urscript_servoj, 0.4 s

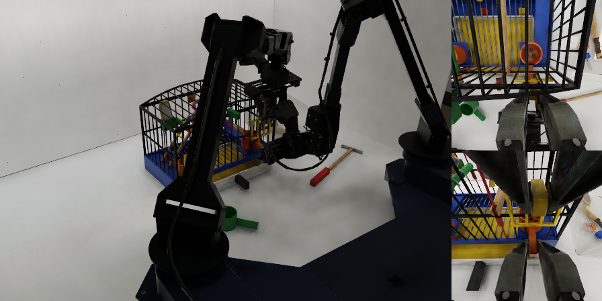R joints 48 30 55 50 -61 -5, 333 -118 67, 90 2 -44, 2 -100 0, 11. L joints -53 37 -23 7 72 -59, 331 -120 157, 13 1 -99, 4 -100 0, 12. Camera -485 553 668, 72 -48 -50, -56 -83 0
servoj([0.8407, 0.5257, 0.9673, 0.8800, -1.0622, -0.0875]) # right
rq_move(213) # right
servoj([-0.9308, 0.6462, -0.3966, 0.1209, 1.2557, -1.0223]) # left
rq_move(212) # left

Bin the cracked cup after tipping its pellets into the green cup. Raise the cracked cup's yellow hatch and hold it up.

servoj([0.8407, 0.5180, 0.9719, 0.8810, -1.0622, -0.0890]) # right
rq_move(255) # right
servoj([-0.9318, 0.6374, -0.4048, 0.1191, 1.2701, -1.0207]) # left
rq_move(255) # left
